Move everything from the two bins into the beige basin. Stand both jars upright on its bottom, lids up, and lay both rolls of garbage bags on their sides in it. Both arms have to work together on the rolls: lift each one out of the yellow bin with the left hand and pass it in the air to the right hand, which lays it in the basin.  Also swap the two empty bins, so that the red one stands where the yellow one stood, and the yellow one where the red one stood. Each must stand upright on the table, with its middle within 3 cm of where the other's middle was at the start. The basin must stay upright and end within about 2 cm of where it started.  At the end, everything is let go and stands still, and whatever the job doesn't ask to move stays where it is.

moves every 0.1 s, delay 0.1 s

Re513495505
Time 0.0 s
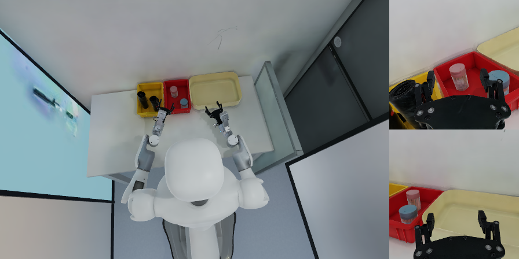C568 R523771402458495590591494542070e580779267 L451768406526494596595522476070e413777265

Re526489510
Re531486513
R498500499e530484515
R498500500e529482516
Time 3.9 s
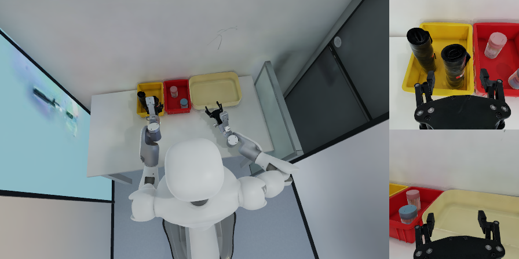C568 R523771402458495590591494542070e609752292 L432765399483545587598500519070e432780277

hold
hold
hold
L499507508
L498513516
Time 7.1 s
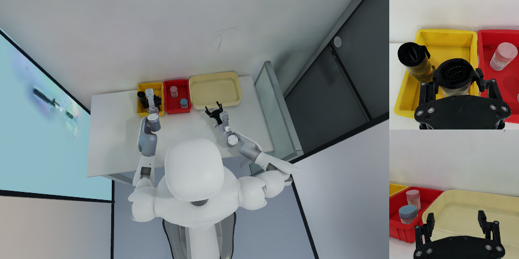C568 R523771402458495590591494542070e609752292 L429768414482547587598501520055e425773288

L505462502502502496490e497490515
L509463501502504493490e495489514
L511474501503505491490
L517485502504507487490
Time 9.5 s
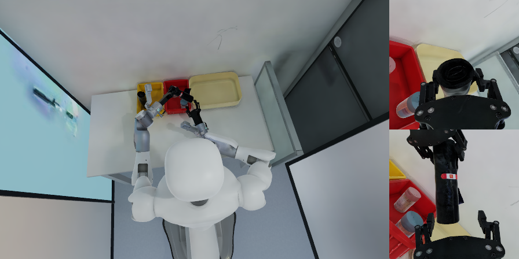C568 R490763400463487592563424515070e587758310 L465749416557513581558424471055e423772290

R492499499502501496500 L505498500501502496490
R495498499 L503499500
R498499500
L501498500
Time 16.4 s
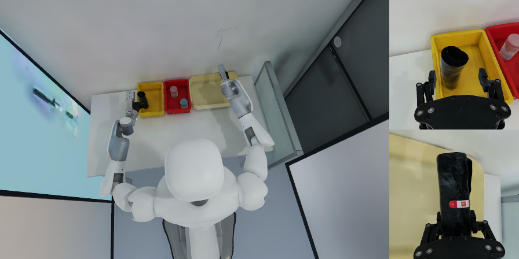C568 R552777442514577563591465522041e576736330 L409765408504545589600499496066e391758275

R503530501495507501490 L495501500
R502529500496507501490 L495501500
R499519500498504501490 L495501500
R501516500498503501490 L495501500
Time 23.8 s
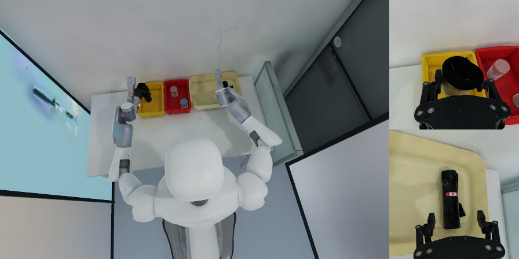C568 R544772432517570570591461517067e586733327 L417753422507547588599488499049e401756293

R469499482513489495500e515498492 L526497496498499487490e512506504
R470497483513489494500 L525497497498499488490
R469497483514489495500 L527497497498499488490
R469499482513489495500 L527498496498498488490
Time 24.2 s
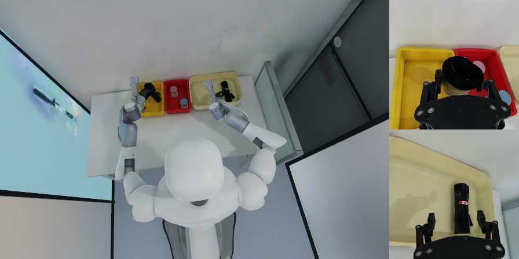C568 R532770425509552585585452521067e591735324 L428752421514548587596470501049e407759295

R469500481513489495500 L527498496498498487490e512506502
R469498482513490495500 L527498496497499487490e508503502
R469500481513490495500 L524498496497499489490
R468499482513489495500 L527495497498499488490
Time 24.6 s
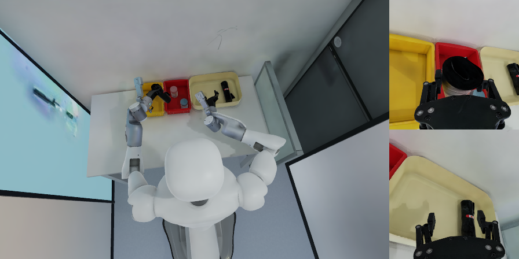C568 R520767418498533594578442522067e592737322 L439752419521548585589454504049e414762297

R467500481513489495500 L527497497498499487490
R468499482513489495500 L526498497498498487490e513506500
R468499481513489495500 L526498496498498488490e512505499
R469499482513490495500 L527499496498499489490
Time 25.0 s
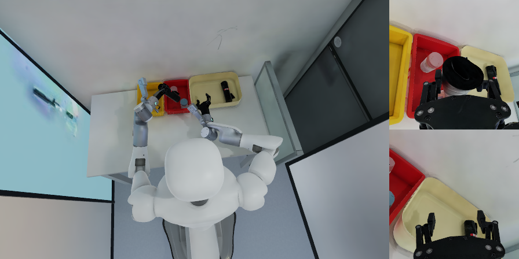C568 R507765411485513598571432520067e591739322 L450750418527545585579439507049e421765298

R470499483512490495500e492511500 L527499496498499488490
R481501490507494497500e495510498 L515499498498499492490
R486504492505496498500 L511499498499500494490
R485499492507495497500 L510499499499499495490
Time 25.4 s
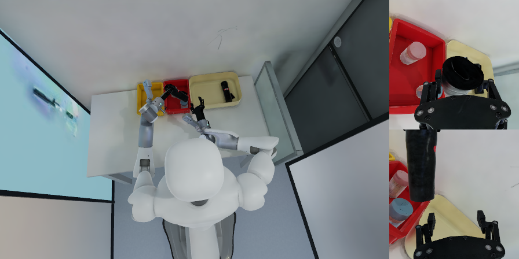C568 R497764405474499597565426517067e588742322 L459750417533543584570429510049e426767298

R485501491506495497500 L512500498499499495490
R488500494505496498500 L510499498499500495490e498500500
R492499496504497499500 L506499499499500497490e493498500
R494499497503498499500e498506497 L502500500500499499490
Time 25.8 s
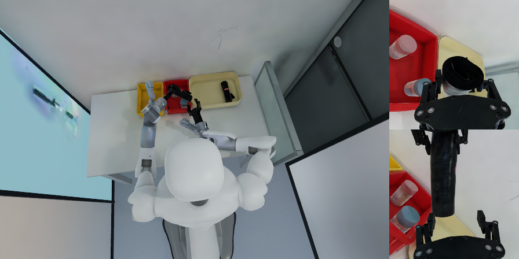C568 R492763402468492594562423515067e587743323 L464750417535542584564424511049e428768297

R494499497503498499500e498507497 L503498500500499498490
R494501497503498499500 L505499499499500497490
R494501497503498499500 L506499499499500497490
R493502496502498499500 L505499500500499497490e495499500
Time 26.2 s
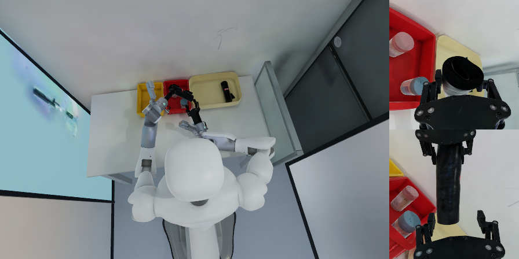C568 R489762401465488593561422513067e586744322 L465750417536542584562423512049e428768297

R495501497502499499500 L504500500e493499499
R498501499
R499501500
L498498500
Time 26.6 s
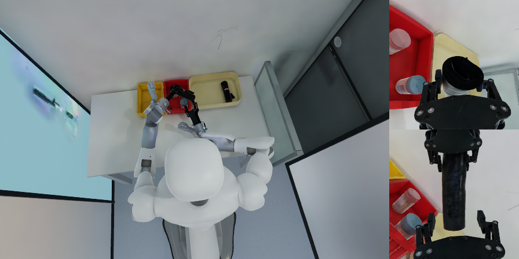C568 R488762400463486592560421512067e585744323 L467750417536541584560421512049e427768297

L498498500
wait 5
R496500509
R492499518
R490496524
R492495523
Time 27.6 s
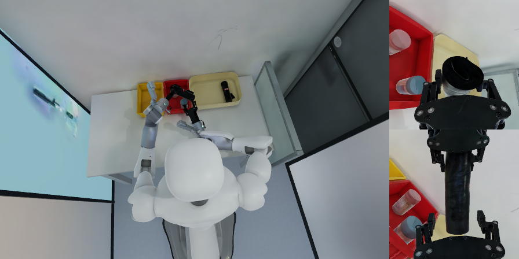C568 R485763404463486592560421512067e582744324 L467750417536541584560421512048e427768297

R494495520
R495496515
R496496512
R496497510
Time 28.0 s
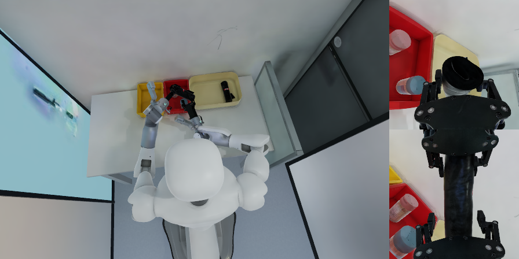C568 R482762411463486592560421512067e578744326 L467750417536541584560421512048e427768297

R497497510
R497497509
R498497508
R497497508
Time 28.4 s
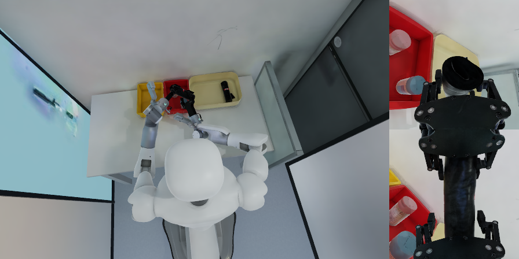C568 R481762414463486592560421512067e576743327 L467750417536541584560421512048e427768297

R498497507
R499497504500500500460
R500498502500500500460
R499499501500499500460
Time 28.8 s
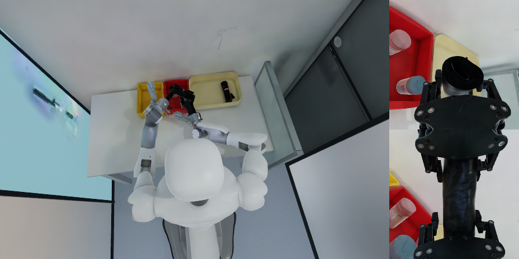C568 R480761416463486592560421512050e575743327 L466750417536541584560421512048e427768297

R500500501500499500460
R500500501500500500460
R500500500499500500460
hold
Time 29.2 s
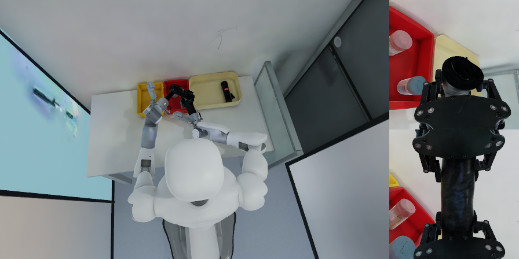C568 R480761416463486592560421512044e575743328 L466750417536541584561421512048e427767297

L501500500500501499514
L501500500500501500512
L501500500500500500510
hold
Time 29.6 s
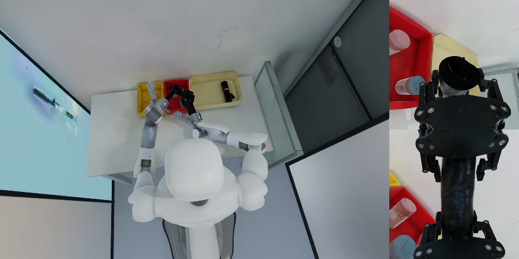C568 R480761416463486592560421512044e575743328 L467749417537540584560421512058e427767297

L499502500
L499502500
L499502500
R507500502 L490495495499500500508
R514500502499501501490 L482488490499500501508
R522502506495503503490 L474488492500500505509
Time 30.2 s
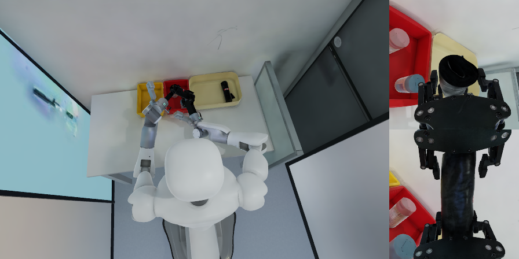C568 R482761416463487592560421513044e576742327 L465748415538541583560421512063e426767297

R525503507491504505490 L475492495501502507505
R527504510487506506490 L483507506501504512500
R526505511485507507490 L490520514502505517500
R524503511485507508490 L496528517501506518500
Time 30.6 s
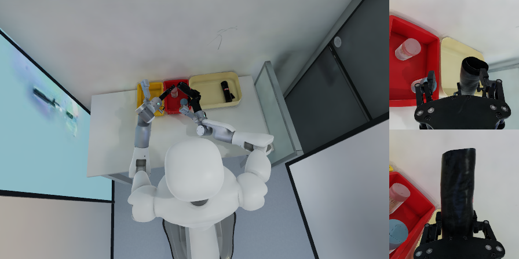C568 R492764420470500595566428521044e582741326 L459747415536544582570429507069e420764298

R525504511485508508490 L497529518501506518500
R525504511485508508490 L497529519501505519500
R525504512485507508490 L497530518500506519500
R525504512485507508490 L497529518500506519500
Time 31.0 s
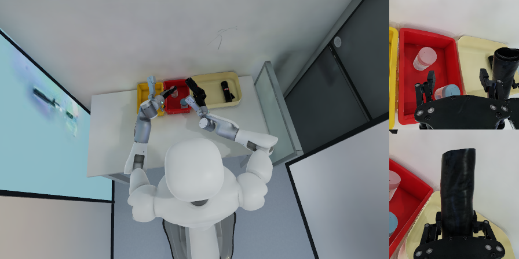C568 R502767425479520596576441529044e585740325 L458757422531551580586449499069e416759302

R526503513485508508490 L495529519501505519500
R527502513485508507490 L496529518501506519500
R527502514485508507490 L495529518501506519500
R527502514485508508490 L494528519501506519500
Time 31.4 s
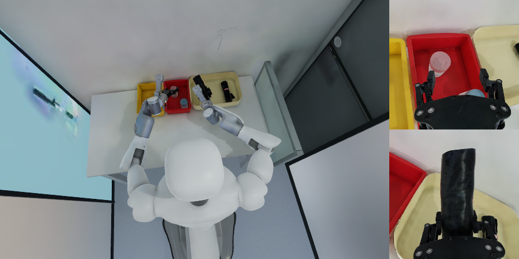C568 R511770429486541590584457533044e587738325 L458768430525557578596473489069e415752307

R527503514485508508490 L495528519501506519500
R527503514485508507490 L497523515501504515500
R526502514485508507490 L498518512501503512500
R526502514485508508490 L498511507500502507500
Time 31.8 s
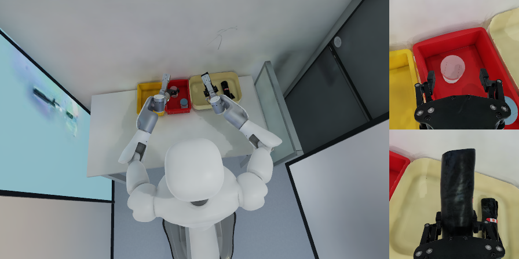C568 R522773434489561579591474532044e586735327 L457778436517561577598496481069e416746311

R526503514484508508490 L498504502
R524507512485509507490 L497501501
R521508511487509506490 L497501500
R513519507489508505490 L497501500
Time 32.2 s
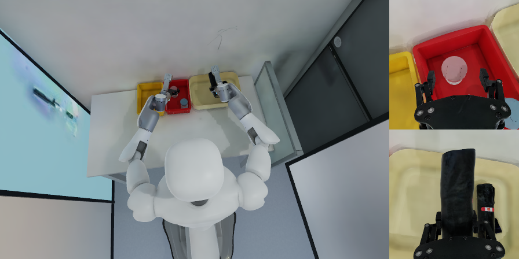C568 R531776438491576564596490526044e581731330 L457779437516562577598500480069e417745313

R507526504492508504490 L497501500
R502534500492507503490e483499506 L497501500
R502534500493507501490e484498506 L497501500
R503521501496504499490 L497501500
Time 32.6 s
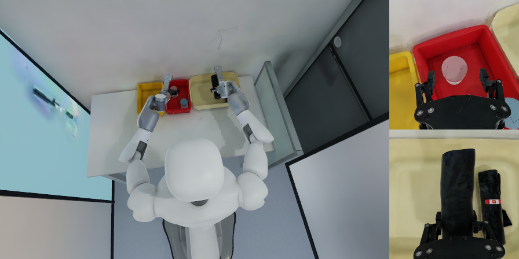C568 R533786440492583555599499516044e574731333 L457779437516562577598500480069e417745313

R501516500497503500490 L498501500
R501517501498503501490 L498501500
R501518500498503500490
R502516499498502500490
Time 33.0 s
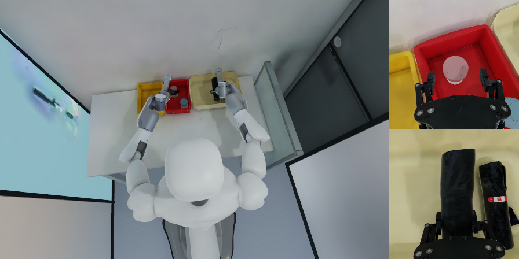C568 R533793440494585552599500512044e570731334 L457779437516562577598500480069e417745313

R501511499
R502510499499501499490
R501510499
R501510500
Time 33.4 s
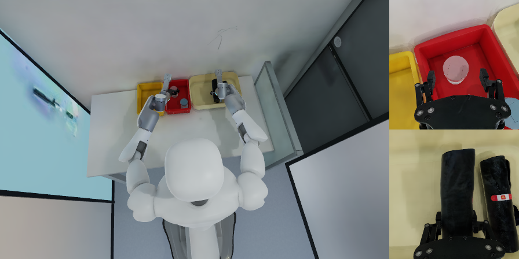C568 R533797440494586551599500510044e568731334 L457779437516562577598500480069e417745313

R502510500
R502510499499501500490
R501507499e498497502
R501504500e499496502
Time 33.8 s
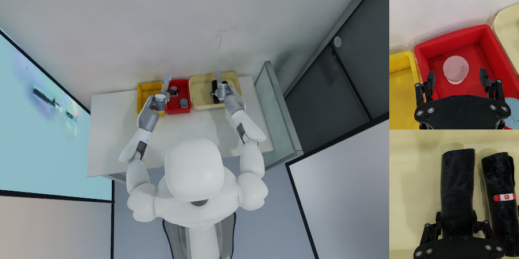C568 R533800440494587550600501509044e567732334 L457779437516562577598500480069e417745313

R502500501
R502500500
hold
hold
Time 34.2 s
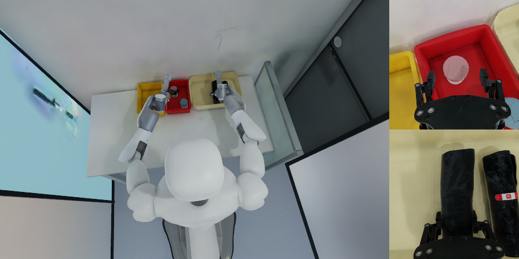C568 R533800440494587550600501510044e566731334 L457779437516562577598500480069e417745313

R502501500
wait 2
R501504500
R501507500
R501509500
R501511499
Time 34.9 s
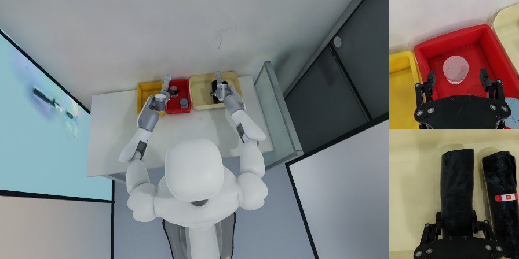C568 R533801440494586550600501509044e566731334 L457780437516562577598500480069e417745313

R500500500
R500500500500500500490
hold
hold
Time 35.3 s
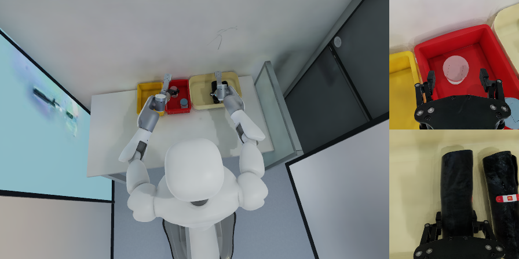C568 R533802441495586550600501509044e565731334 L457780437516562577598500480069e417745313

hold
hold
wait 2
R500500500500500500516 L501505504
R500500500500500500516 L501510507
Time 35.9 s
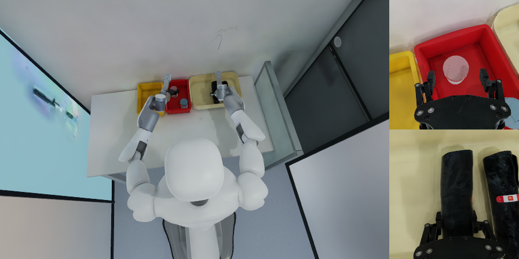C568 R533802441494586550600501509044e566731334 L456780438515562577598500480069e417745313

R500500500500500500514 L505513510
L506514512
L504509508
L503507506
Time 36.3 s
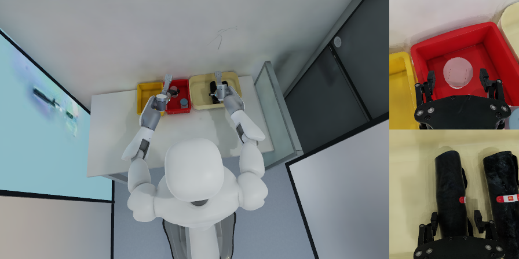C568 R533802441494586550600501509058e566731334 L457786441515562577598500480069e421744315

L504506507
L505507507
L504505506
L503504504
